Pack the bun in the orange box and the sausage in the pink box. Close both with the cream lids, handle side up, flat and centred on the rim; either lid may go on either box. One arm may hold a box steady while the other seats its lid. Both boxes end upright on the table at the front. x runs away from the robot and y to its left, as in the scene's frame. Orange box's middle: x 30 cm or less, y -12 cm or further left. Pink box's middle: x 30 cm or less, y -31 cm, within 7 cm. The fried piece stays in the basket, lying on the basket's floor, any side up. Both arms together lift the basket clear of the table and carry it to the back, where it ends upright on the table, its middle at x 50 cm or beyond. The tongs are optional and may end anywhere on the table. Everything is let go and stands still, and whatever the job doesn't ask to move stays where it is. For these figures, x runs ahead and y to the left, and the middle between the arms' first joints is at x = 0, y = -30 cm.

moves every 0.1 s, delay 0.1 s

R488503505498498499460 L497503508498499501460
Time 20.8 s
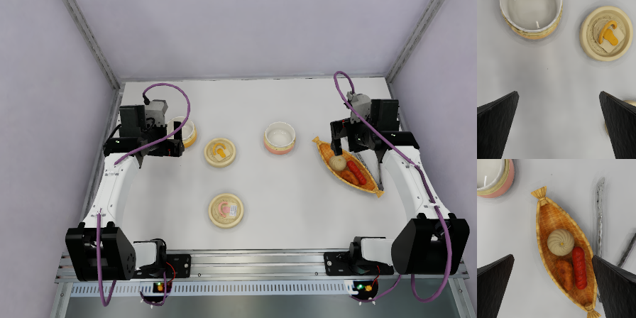C561 R577702375481573566597501526092 L439701373526571565597484479091

R475506509495497498460 L494506516495498502460
R454512518491494496460 L489511531491495504460
R438511526489494495479 L484510544489494506479
R431508532490494494483 L480508554488492507483
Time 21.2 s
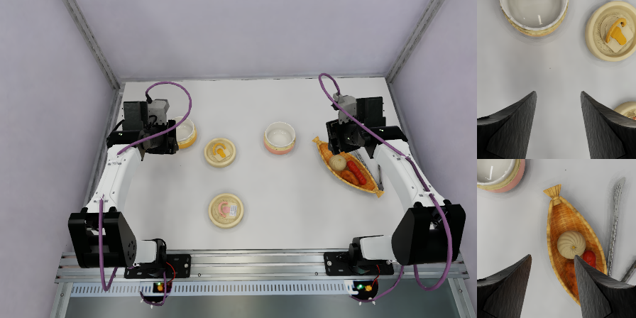C561 R565708378478580556594501535040 L438706380522578558597485483040

R431508532489496494493 L477510556486491508493
R433510530489497493500 L476512555485490508500
R434511529488498493500 L475514552483490509500
R433512527487497492500 L476514545483490508500
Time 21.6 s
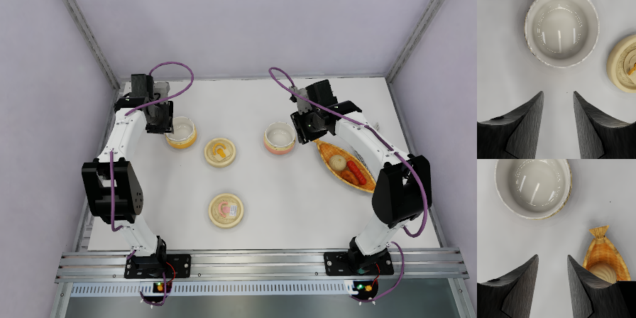C561 R545712387478587545590500544033 L433710397513586549599490491033

R433513524486496492500 L477513539483490508500
R445513518487497493500 L481514523486492506500
R457515509487498493500 L485513511488493505500
R479517499490500494500 L490514498491496503500
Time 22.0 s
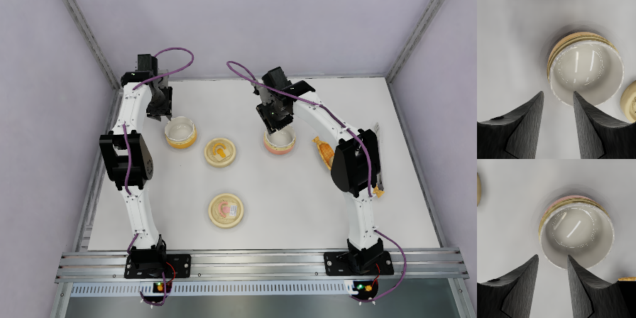C561 R520719398480593532585501552033 L427717412503593537600496500033

R492516495493502495500 L493511498495497502500
R501510491496502496500 L495506498498498501500
R502503495498503498500 L496503499
R501502496499502498500 L496503499
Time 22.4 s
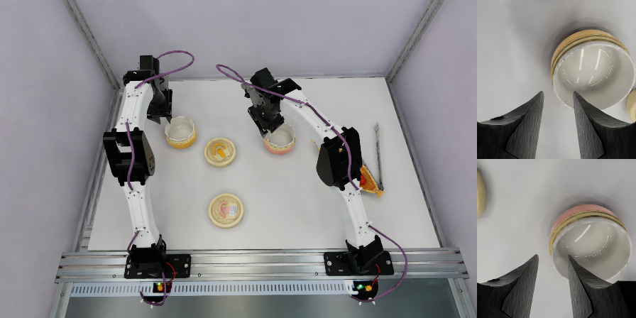C561 R518722398482595527585501552033 L427719412502594533600497501033

R501502496 L497503500
R501502497 L497502500
R501502497 L497502500
R500501497 L497502500
R500501497 L497502500
R500501497 L497502500
R500501497 L497502500
R500501497 L497502500
R500501497 L497502500
R500501497 L498502500
R500501498
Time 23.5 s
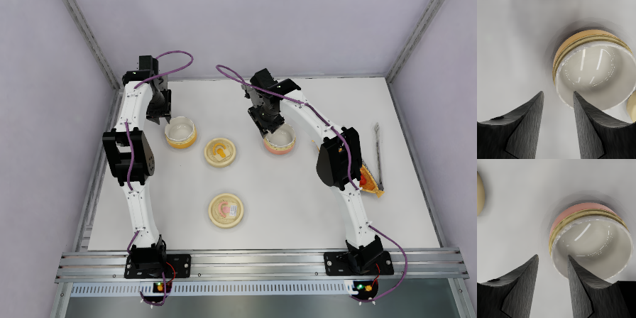C561 R518722397483595527586501551033 L426719412501594533600498503033

hold
hold
hold
hold
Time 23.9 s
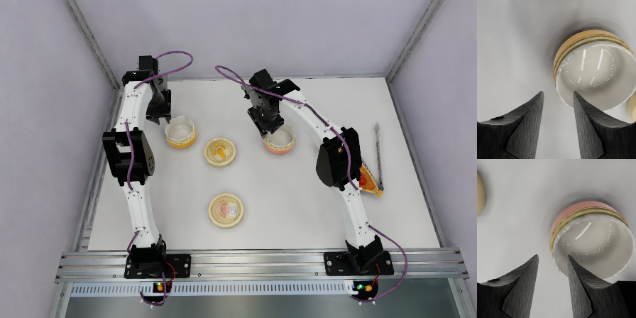C561 R518723397484595527586500551033 L426720412501595533600498503033

hold
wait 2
R501507497 L499508499
R502514494 L497517498
R502522494 L497527498
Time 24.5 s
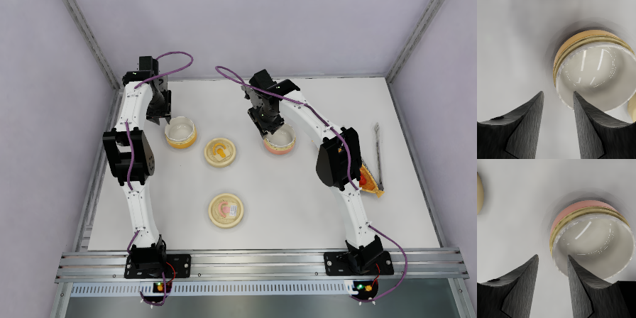C561 R519726395486596524586500551033 L426723411501595531600498503033

R499518500503500502500 L498527501
R494508508507500504500 L499521506505500501500
R492504512509500506500 L500518509506500501500
R492496511508500505468 L500508510506500501468
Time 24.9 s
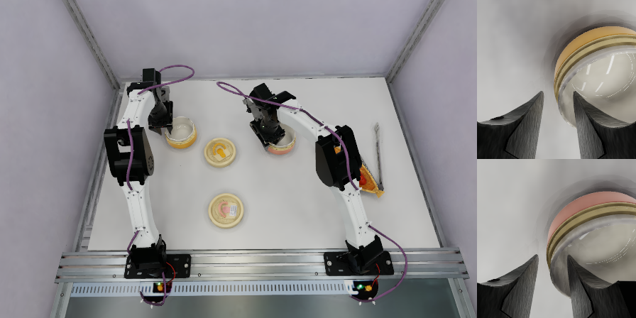C561 R521736392489597520586500551033 L425733408501596527600498504033

R492489510508500505468 L501499510506500500468
R492483509507500505479 L501494509505500500479
R492485505505499505486 L501494507504501500489
R492485505504499506486 L501494507504501500489
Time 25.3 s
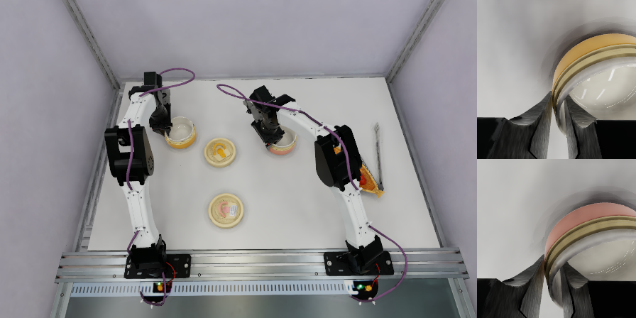C561 R521738394489597523587498550016 L425735409501596529600498504012

R491485505504499506486 L501494507504501500489
R491471505504499506490 L501479507504501500490
R492457505505499505490 L501464507504501500490
R488437493505499505490 L503444495504501500490
R484421482505498505490 L506427482504502500490
R478430457505496505490 L512440452503504500490
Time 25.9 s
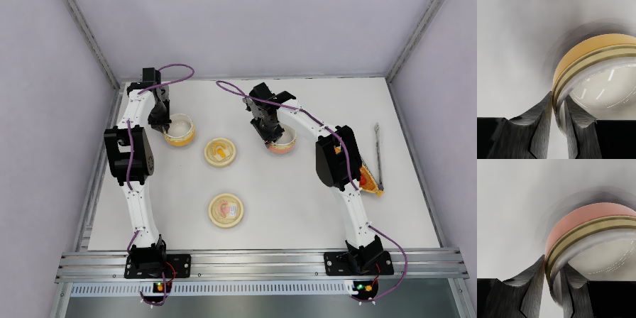C561 R520734393489597522586499550016 L424731410500596529600499505012

R474439437505495505490 L516448428504506499490
R472452424506494505490 L520459413506507499490
R472465423506495505490 L523468415507509499490
R472476430507497505490 L525477426509510499490
